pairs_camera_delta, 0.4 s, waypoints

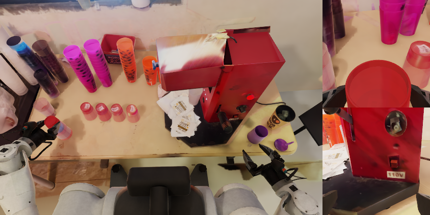R 397 186 873, -36 -66 66, 93 -31 20, 80. L -512 73 947, 19 -49 85, 98 17 -11, 58. Camera 1015, -1 -47 -88

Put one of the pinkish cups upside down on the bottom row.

L: position x=+10 y=-36 z=-60 rotation rx=+0.3 ry=+2.7 rz=+5.4 grip=-12
